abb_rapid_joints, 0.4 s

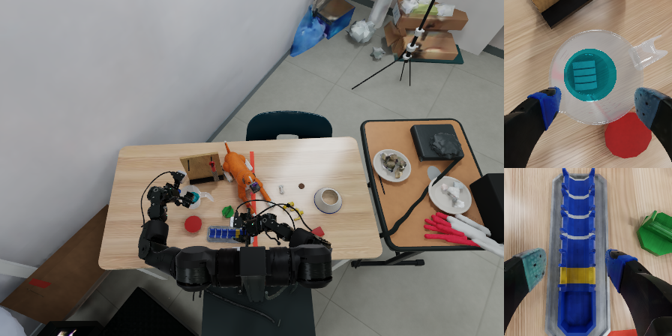R joints 23 16 -65 70 13 32 -17, 208 83 57, 5 72 -70, 100 -6 0, 50. L joints -29 -47 26 57 -51 -35 51, 354 283 113, 37 -29 -88, -45 -89 10, 62. Camera -122 -6 1276, 46 1 -89, -2 -100 -1
T_ROB_R: MoveAbsJ [22.5,16.1,-64.8,70.2,13.1,31.6,-17.0], vmax, fine, tool0;
T_ROB_R: g_MoveTo 49.9;
T_ROB_L: MoveAbsJ [-29.2,-46.6,25.9,57.3,-50.6,-34.9,50.9], vmax, fine, tool0;
T_ROB_L: g_MoveTo 62.2;

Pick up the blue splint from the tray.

T_ROB_R: MoveAbsJ [24.2,11.1,-68.0,62.4,11.1,29.9,-13.4], vmax, fine, tool0;
T_ROB_R: g_MoveTo 50.7;
T_ROB_L: MoveAbsJ [-27.7,-52.0,23.1,65.7,-57.4,-32.7,58.0], vmax, fine, tool0;
